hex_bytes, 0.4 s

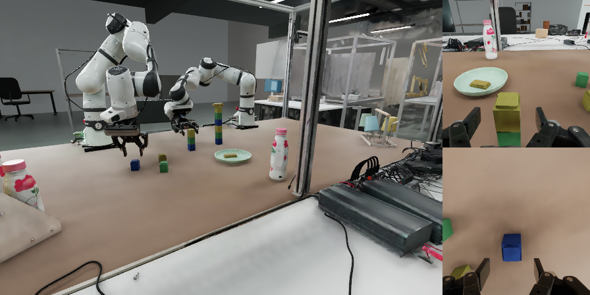R -377 314 931, -3 98 21, -100 -1 -10, 64. L -166 290 1216, 50 29 -82, -86 0 -52, 77. Camera 386, 0 29 96, 100 0 0

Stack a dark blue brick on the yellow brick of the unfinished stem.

7FF80680A8008008004678097F67F0800800800225
